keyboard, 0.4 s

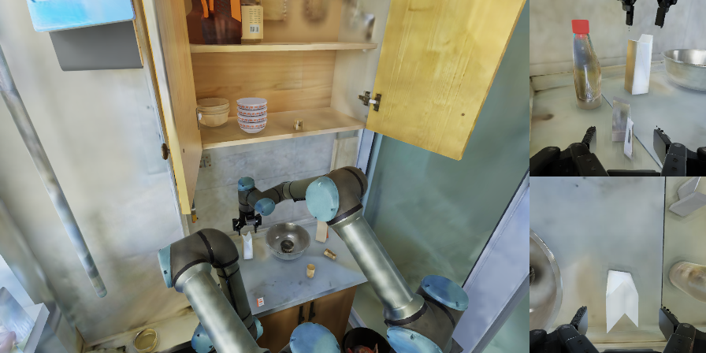R -89 875 996, -3 99 11, -95 0 -31, 78. L -170 984 752, 10 36 93, 99 0 -11, 65. Camera 1055, 0 49 87, 100 0 0

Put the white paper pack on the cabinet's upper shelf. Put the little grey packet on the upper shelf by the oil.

R> f4 w1 x1 L> f3 w5 x1
